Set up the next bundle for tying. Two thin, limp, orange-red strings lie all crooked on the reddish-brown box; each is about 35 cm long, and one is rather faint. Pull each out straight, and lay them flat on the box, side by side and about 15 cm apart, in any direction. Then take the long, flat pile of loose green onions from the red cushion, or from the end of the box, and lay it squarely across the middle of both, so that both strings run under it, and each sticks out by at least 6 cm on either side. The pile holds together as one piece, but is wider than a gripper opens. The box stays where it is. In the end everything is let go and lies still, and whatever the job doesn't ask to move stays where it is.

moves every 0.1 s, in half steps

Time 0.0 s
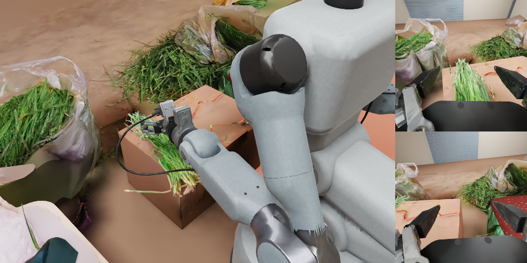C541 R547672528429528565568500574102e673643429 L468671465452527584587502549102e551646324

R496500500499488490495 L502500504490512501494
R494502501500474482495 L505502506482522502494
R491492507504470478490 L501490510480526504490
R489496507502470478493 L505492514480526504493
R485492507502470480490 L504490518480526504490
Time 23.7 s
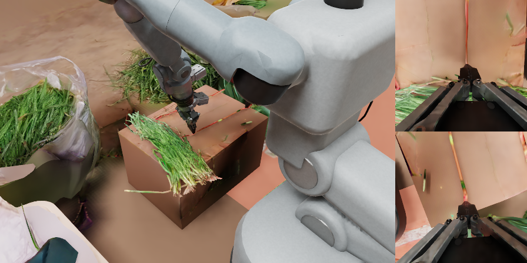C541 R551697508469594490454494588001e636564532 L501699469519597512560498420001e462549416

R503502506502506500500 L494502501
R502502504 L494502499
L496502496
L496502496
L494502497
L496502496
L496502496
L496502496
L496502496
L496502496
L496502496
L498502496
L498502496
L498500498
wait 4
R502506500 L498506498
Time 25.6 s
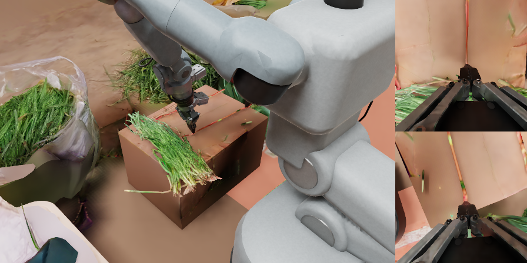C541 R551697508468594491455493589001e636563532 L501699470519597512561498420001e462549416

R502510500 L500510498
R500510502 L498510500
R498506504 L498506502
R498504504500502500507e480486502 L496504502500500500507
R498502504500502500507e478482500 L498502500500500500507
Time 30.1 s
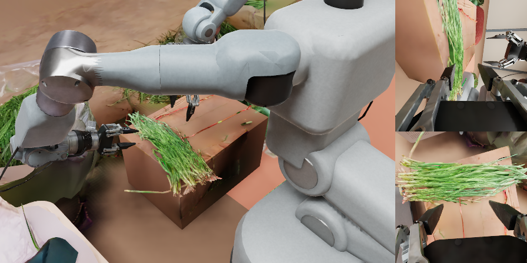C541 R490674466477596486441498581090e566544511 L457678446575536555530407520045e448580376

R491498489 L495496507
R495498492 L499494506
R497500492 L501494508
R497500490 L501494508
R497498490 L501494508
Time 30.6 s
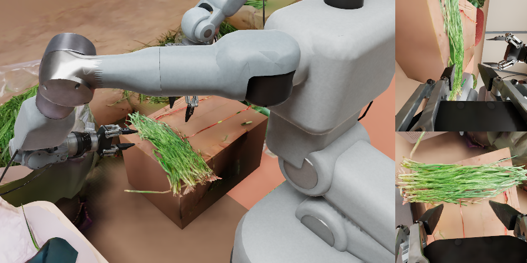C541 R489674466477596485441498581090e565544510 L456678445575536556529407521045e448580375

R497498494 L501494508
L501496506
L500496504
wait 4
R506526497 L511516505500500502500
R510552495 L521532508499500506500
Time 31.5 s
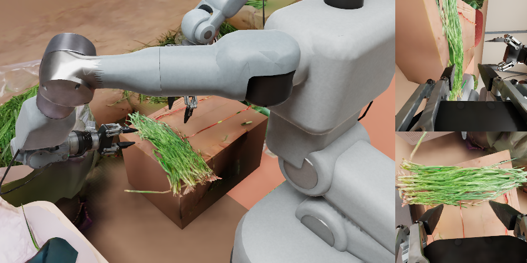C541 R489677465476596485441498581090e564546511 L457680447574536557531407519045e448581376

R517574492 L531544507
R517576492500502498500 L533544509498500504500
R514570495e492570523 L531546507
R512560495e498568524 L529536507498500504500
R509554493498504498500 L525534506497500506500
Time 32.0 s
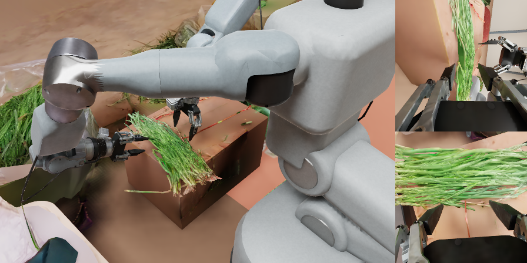C541 R492693463477596485442498581090e561560514 L464690449572541556535409521045e448583377

R506540497 L520524504
R506532499 L514518503
R504524502e503530512 L510516501
R504520502e507530511 L508512501
R493510495 L506512501
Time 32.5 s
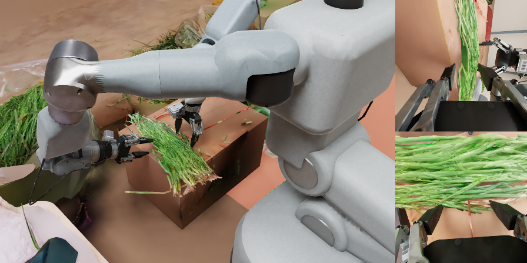C541 R493700462477596485442499582090e560566515 L466693450571541557536409521045e448584377

R483502490 L506512499
R479498488 L506510499
R481496488 L504510500
R479494488 L504510500
R474492484 L504510500
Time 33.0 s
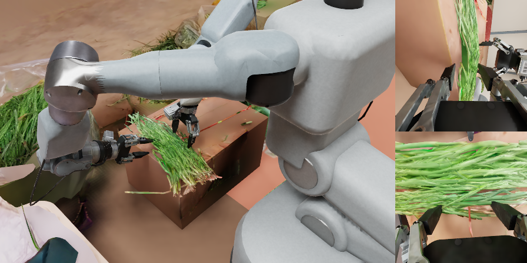C541 R491700460479597487443499582090e558568513 L466693450572541557535409521045e448585377

R468490481e491512495 L504510500
R464488477496500504500 L504510498
R457486472497500506500 L506510497
R466486477 L506508497e499496514
R481492486 L506496497e499486508
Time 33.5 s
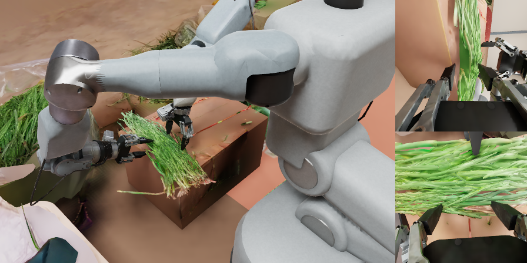C541 R485698457478597486443499582091e557572513 L466693451571541557536409521045e448585378

R487494491 L506484497
R491498495 L516482504502500496500
R492500497 L527488513505500491500
R494500497 L534492519505500489500
R494500497 L532494519505500491500
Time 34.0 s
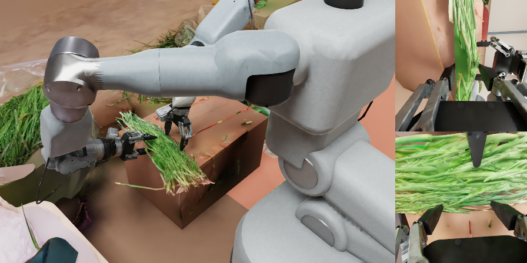C541 R485698456478597486443499582091e557573513 L470691453573537558532407519046e448583378

R494498499 L523496514503502494500
R496498498 L513498505502502498460
R496498500 L504498502500500500460
R498498500 L500496500500500500465
R500498502 L502494500500500498474
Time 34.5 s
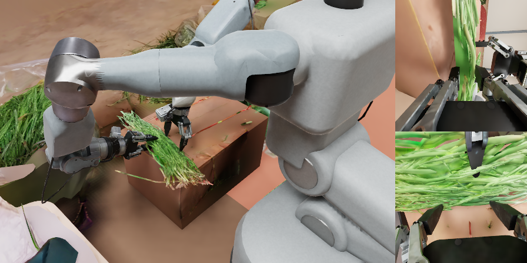C541 R484698456478596486443499582091e557573513 L472690454573536558531407518026e448584379

R507498505 L502492500500500498475
R511496511e504478502 L502488500500500500476
R513496513e504474500 L500488500
R515498515 L500490500
R517500510 L502492498
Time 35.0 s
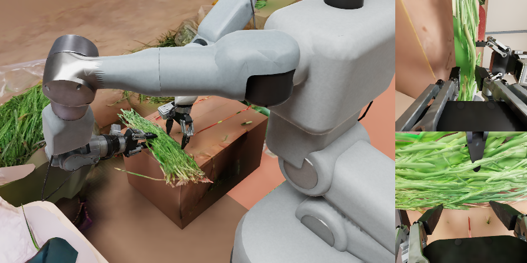C541 R486697457477596485442498582091e558570514 L472688454573535558531407518025e448582378

R515500513 L500492498
R511502509 L500496498
R507502505
R505502506
R505502506
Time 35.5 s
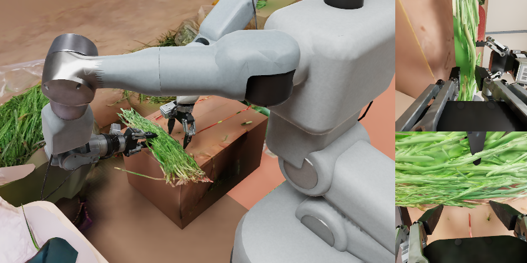C541 R487697458477596485443499582091e559569514 L472687454573535558531407518025e448582377

R505502506
R502502504
hold
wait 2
R513486511498500502500 L502488502
R526472522498498502500 L502478504
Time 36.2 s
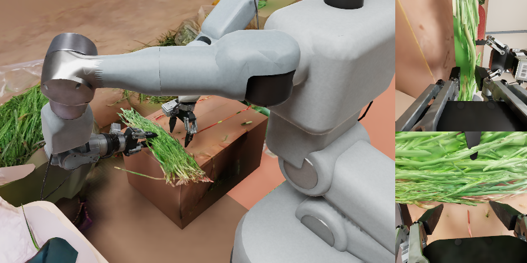C541 R489695460476596485443499582091e561567516 L473686454574535558531407518024e448581377

R539464534498498502500 L509470511
R546464536498496502500 L516466519
R541472532e540454514 L516470519
R541472532e537452511 L521474526
R546470538498498500500 L525478534
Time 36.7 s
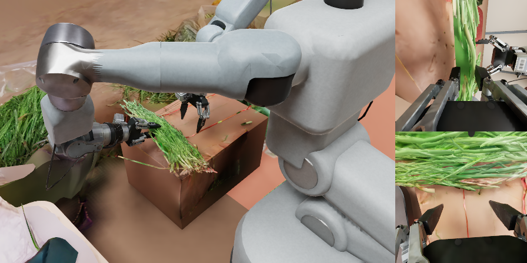C541 R499687469475595483441499581091e572557521 L476680458573536558531407519024e448576375

R549470548498498502500 L532476541500498500490e502474520
R533480529 L523482530e500476524
R533482529e532462499 L531488531
R542476536498496502500e540454500 L536494543
R549472554 L550486556500498500490
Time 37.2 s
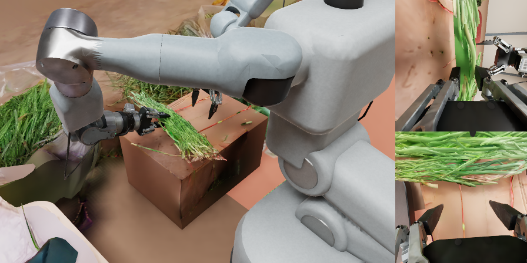C541 R509681480474595482439499579091e585548524 L483676468572537559531407520024e448571380

R535482535 L534488541
R533484531 L536494537e501488534
R540480538498498500500e544468498 L537500549e502492546
R547476552498498502500e556464499 L548500556500500502490
R531484535 L532500537
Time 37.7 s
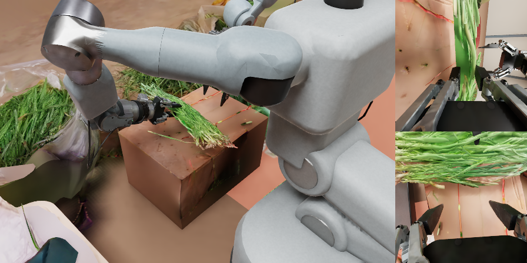C541 R519676490473594481438499579091e597541524 L492675480571537560532407520024e449570388

R533484535 L535502535
R540480540498498500500 L539510547498498500490
R547476554 L550508558
R529484535 L536504537
R529484533498498502500 L531510535500498502490
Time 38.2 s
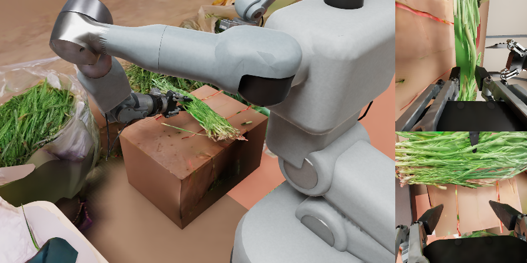C541 R528671500473594479437499578091e609538524 L501678490570538560532408521024e450571396

R538482543 L535518547
R548480556 L551516555
R528484538e550504501 L532512537
R528484538500500502500e554508501 L519514528498498502490e498526504
R534482543498498504500 L517520531e498532500
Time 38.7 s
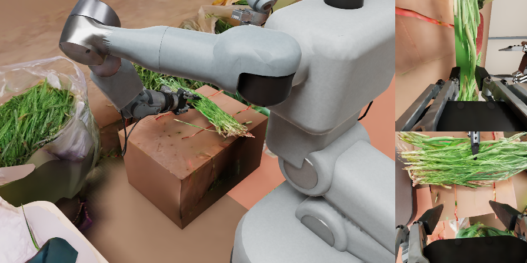C541 R538667510473594478436499577091e622537524 L508682499569540561534409523024e451576402

R539482549 L523514534
R530486539 L519514526
R521486532498498502500 L510514521500496502490
R519488528 L506514516e497524494
R517492527 L509510511e497526490
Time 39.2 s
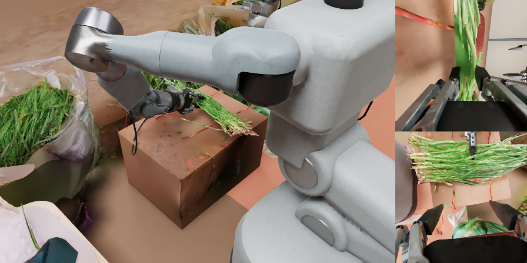C541 R545664519472593477435499576091e631537523 L512685504568541562534409523024e451581404

R514494519 L507508509
R511494515e520508500 L503506510
R509494513e518510500 L503508508
R503496510 L503506508e497516490
R499496506 L501508508500498502490e497520486
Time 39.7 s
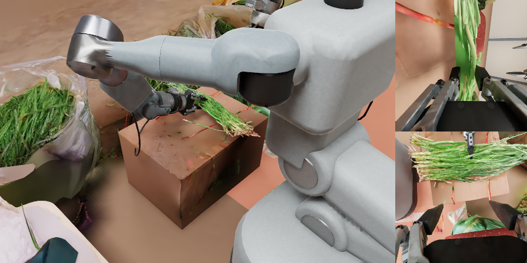C541 R547663522472593477435499576091e635538522 L513687505567541562534409523024e451584403

R498498502 L499510508
L501512506500496500490
L500508504
L500502504
L500498504
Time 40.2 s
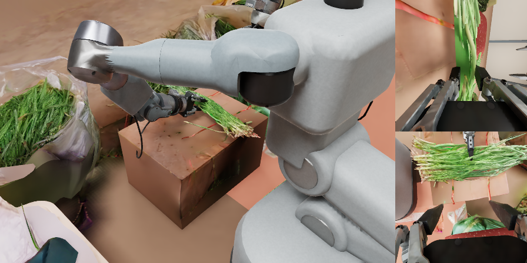C541 R547663522472593477435499576091e635538522 L513689505566541563533409524024e451586402

L500498504
L500498504
L500498504
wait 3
L500508500500500500514
L498516498
L494520497500500500521
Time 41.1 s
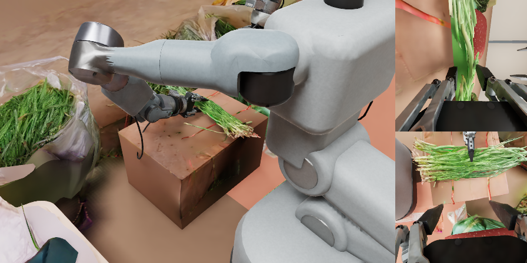C541 R547663522471593477435499576091e635538522 L513690506566540563533409524036e451588402

L491520495498502502513
L478514484498502502507e496516476
L465508473e492512461
L455506470
L459504470
